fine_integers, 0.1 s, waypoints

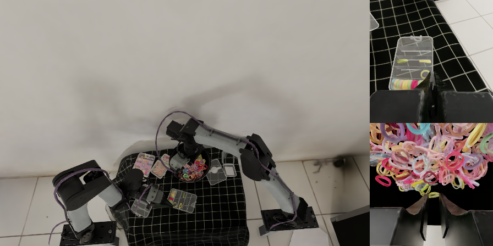R 299 -51 48, -2 -2 -100, 67 74 -3, 18. L 81 74 26, -34 -91 -24, -94 35 1, 1. Camera -137 14 993, 54 -2 -84, -7 -100 -2
29923,-5092,4839,-11235,-29205,350,1751,8141,7434,2635,10899,-15593,8388,91

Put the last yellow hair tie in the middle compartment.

29953,-4591,6345,-11239,-29213,252,384,8149,7388,2652,10987,-15560,8398,0
